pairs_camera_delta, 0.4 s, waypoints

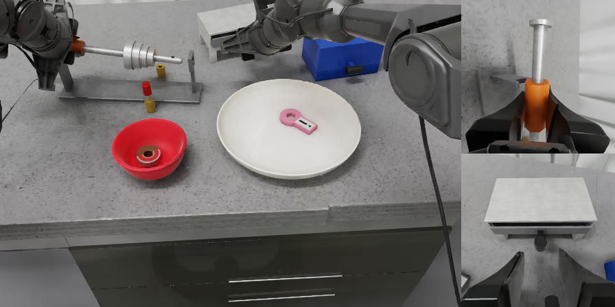R 44 -197 779, -24 -5 97, 94 -27 21, 41. L -273 -179 720, -7 -4 100, 12 -99 -3, 24. Camera 480, -2 -69 -72

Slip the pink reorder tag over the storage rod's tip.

R: position x=+32 y=+45 z=-85 rotation rx=-0.7 ry=-3.7 rz=-4.7 grip=+7 | L: rotation rx=+0.0 ry=-0.1 rz=+0.0 grip=-24
